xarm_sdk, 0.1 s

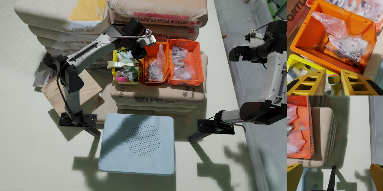R 273 -442 295, 44 3 -90, 1 -100 -2, 94. L 326 38 233, 34 -45 -83, -89 -44 -12, 19. Camera -237 22 954, 40 0 -92, 5 -100 2
right.set_servo_cartesian([272.9, -442.1, 294.6, -178.4, -26.4, 0.0])
right.set_gripper_position(850)
left.set_servo_cartesian([326.5, 38.1, 233.1, -171.7, -33.3, -68.2])
left.set_gripper_position(173)

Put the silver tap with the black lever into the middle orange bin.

right.set_servo_cartesian([273.0, -442.1, 294.7, -178.4, -26.5, 0.0])
left.set_servo_cartesian([318.5, 9.1, 226.1, -170.0, -32.0, -79.0])
left.set_gripper_position(0)
